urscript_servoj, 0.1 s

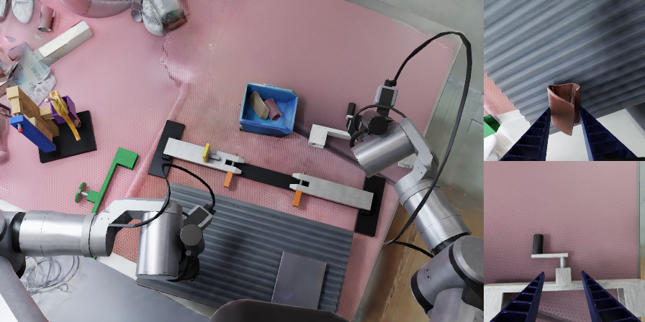R joints -67 -35 57 -51 -46 50 -45, 616 -237 60, 58 -7 -81, -12 -99 0, 53. L joints -55 62 -64 -133 66 88 37, 224 169 93, 0 0 -100, -52 -86 0, 41. Camera 137 17 1105, 31 4 -95, 13 -99 0
servoj([-1.1614, -0.6150, 0.9884, -0.8876, -0.7961, 0.8755, -0.7852]) # right
rq_move(125) # right
servoj([-0.9622, 1.0779, -1.1234, -2.3224, 1.1472, 1.5407, 0.6519]) # left
rq_move(154) # left

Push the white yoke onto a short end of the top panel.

servoj([-1.1544, -0.5791, 0.9948, -0.8224, -0.7928, 0.8344, -0.8015]) # right
servoj([-1.0330, 1.0896, -1.0586, -2.3293, 1.2600, 1.5874, 0.6509]) # left
rq_move(255) # left
